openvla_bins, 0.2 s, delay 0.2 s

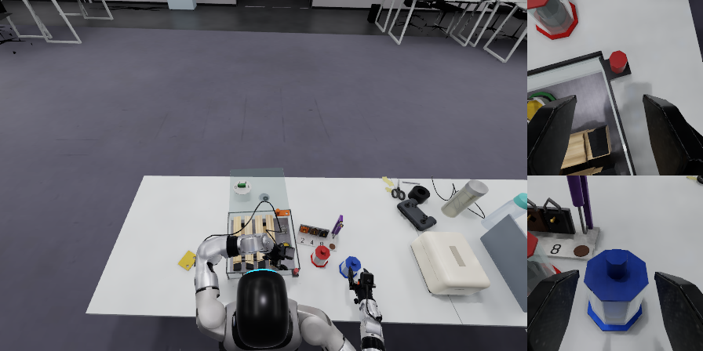R 359 362 898, 12 -48 87, 99 11 -7, 49. L 87 325 880, 55 61 58, -20 76 -62, 45. Camera 1027, 2 -65 -76

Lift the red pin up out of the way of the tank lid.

128 128 128 128 128 128 151 131 131 128 128 127 136 136
